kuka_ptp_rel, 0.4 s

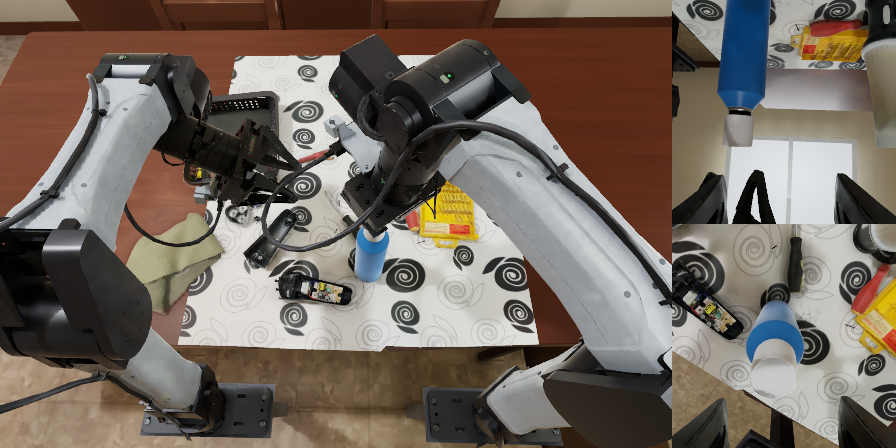R joints 37 94 105 -91 0 0, 246 -41 247, 13 10 -99, 61 -80 0, 56. L joints -1 101 91 -87 55 -86, 300 89 229, -7 -82 -57, 100 -5 -6, 53. Camera 6 5 703, 43 3 -90, 2 -100 -2

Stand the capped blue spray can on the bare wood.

R: PTP_REL {A1 -0.21, A2 0.16, A3 0.12, A4 -0.03, A5 -0.01, A6 -0.04}
R: GRIP(55.7)
L: PTP_REL {A1 -0.03, A2 -0.01, A3 -0.23, A4 0.05, A5 0.05, A6 -0.03}
